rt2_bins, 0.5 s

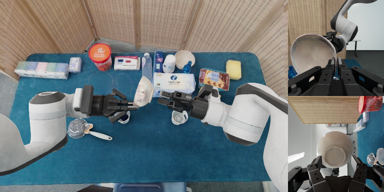R 471 -27 285, 17 98 0, 0 0 -100, 62. L 426 75 287, 12 -99 1, -99 -12 0, 6. Camera 249 16 858, 36 4 -93, 13 -99 1

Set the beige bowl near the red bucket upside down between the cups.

0 127 142 131 125 127 124 69 128 128 128 128 128 129 255
